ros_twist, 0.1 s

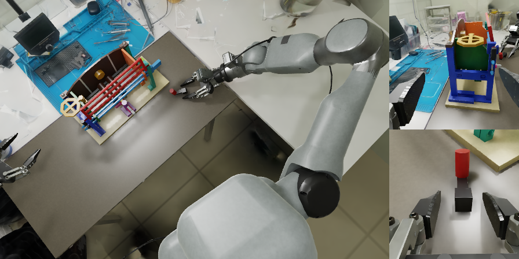R 485 -172 11, 32 77 -56, 92 -38 0, 50. L 524 329 212, 40 -90 -17, -91 -41 0, 80. Camera 98 34 1074, 22 -14 -96, -55 -84 0

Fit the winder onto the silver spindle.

right_twist: {linear: {x: -0.003, y: -0.001, z: -0.001}, angular: {x: 0.00, y: 0.00, z: 0.00}}
right_gripper: {position: 0.045}
left_twist: {linear: {x: 0.000, y: 0.000, z: 0.000}, angular: {x: 0.00, y: 0.00, z: 0.00}}
left_gripper: {position: 0.081}
